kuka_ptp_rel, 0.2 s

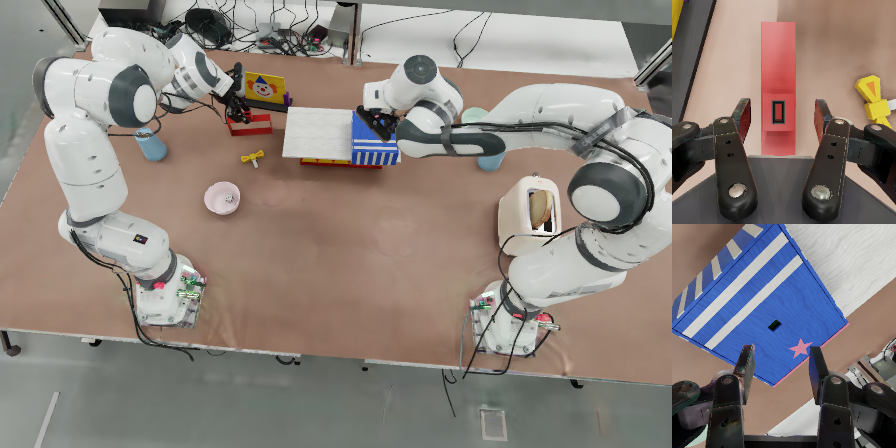R joints 11 2 34 -124 -18 146 -83, 457 -89 277, 35 15 -92, 54 77 33, 40. L joints -15 22 4 -120 -43 143 104, 583 371 99, 6 -40 -92, -98 -18 2, 50. Camera -292 -4 1190, 40 2 -92, 8 -100 2

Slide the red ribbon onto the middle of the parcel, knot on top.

R: PTP_REL {A1 -0.25, A2 1.61, A3 -0.61, A4 3.09, A5 3.86, A6 -2.84, A7 3.40}
R: GRIP(39.6)
L: PTP_REL {A1 -0.02, A2 0.02, A3 0.00, A4 0.05, A5 0.04, A6 -0.03, A7 -0.06}
L: GRIP(49.7)
